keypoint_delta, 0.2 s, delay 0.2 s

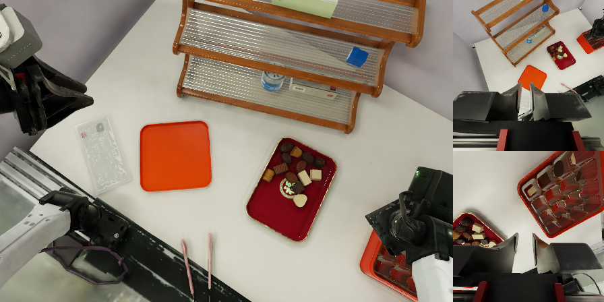R 343 651 12, 39 91 12, 46 -7 -89, 31. L -210 390 199, 73 48 49, 56 -1 -83, 20. Camera 762, 1 96 27, 100 -1 0

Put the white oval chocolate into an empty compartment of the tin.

R433498519440500528486505557 L500500500498500503503500496
